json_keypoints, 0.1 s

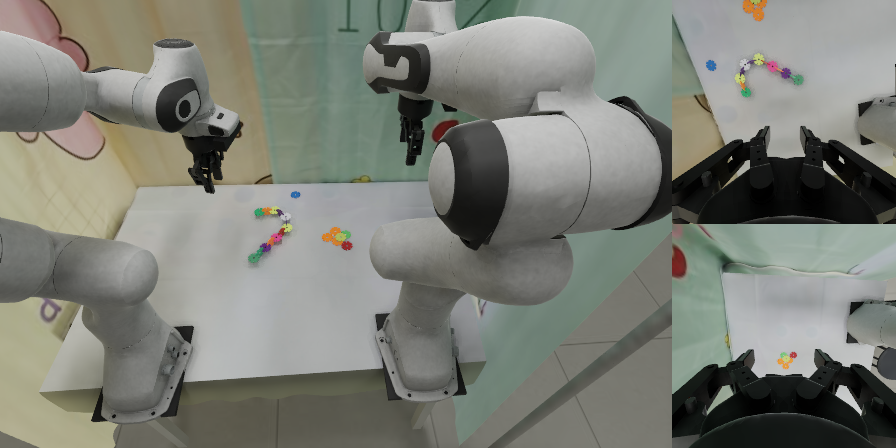R 328 -315 308, 0 1 -100, -100 3 0, 85. L 321 159 248, 0 2 -100, -97 25 1, 42. Camera -404 -96 863, 67 -4 -74, -7 -100 0
{"right": {"points": [328.1, -316.2, 428.4, 380.3, -316.8, 308.3, 275.5, -313.5, 308.5]}, "left": {"points": [321.5, 156.1, 368.0, 290.9, 166.4, 248.3, 351.4, 151.0, 247.7]}}

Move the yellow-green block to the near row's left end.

{"left": {"points": [329.4, 115.6, 345.1, 295.8, 125.9, 226.1, 355.8, 108.6, 224.1]}}
